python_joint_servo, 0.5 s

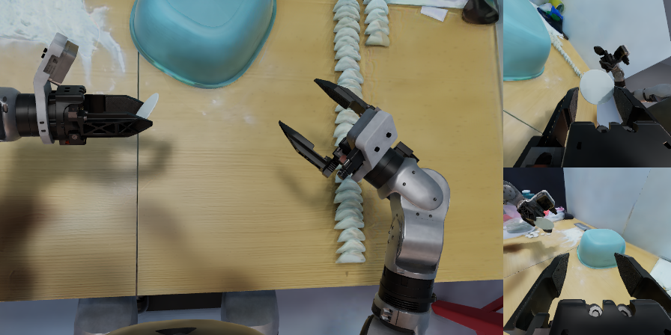R joints -5 -31 -21 -18 24 22 58, 290 -152 165, 66 73 -16, 75 -66 7, 65. L joints -42 39 -11 17 -53 64 -68, 284 42 151, 4 -99 -11, -58 -11 81, 48. Camera 147 -3 703, 13 -15 -98, -3 -99 15
right.servo_j([-0.079, -0.533, -0.359, -0.308, 0.410, 0.381, 1.009])
right.gripper.move(0.065)
left.servo_j([-0.737, 0.683, -0.201, 0.294, -0.918, 1.117, -1.181])
left.gripper.move(0.048)

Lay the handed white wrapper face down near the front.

right.servo_j([0.043, -0.579, -0.460, -0.396, 0.440, 0.526, 0.964])
right.gripper.move(0.066)
left.servo_j([-0.615, 0.780, -0.205, 0.126, -0.862, 1.034, -1.171])
left.gripper.move(0.047)
